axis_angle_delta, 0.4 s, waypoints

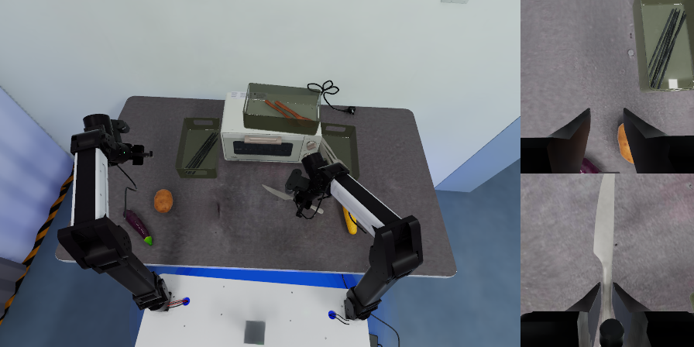R 326 -125 92, 14 28 -95, 91 -41 1, 11. L 398 418 205, 47 -1 -88, 0 -100 0, 35. Camera -90 8 939, 52 0 -85, 4 -100 2

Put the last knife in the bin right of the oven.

right position: 1.7 -12.3 2.2; rotation: -0.06 -0.09 -0.99 29.2; gripper: 0.0
left position: 0.0 0.0 0.0; rotation: 0.19 -0.02 -0.98 0.1; gripper: 3.5
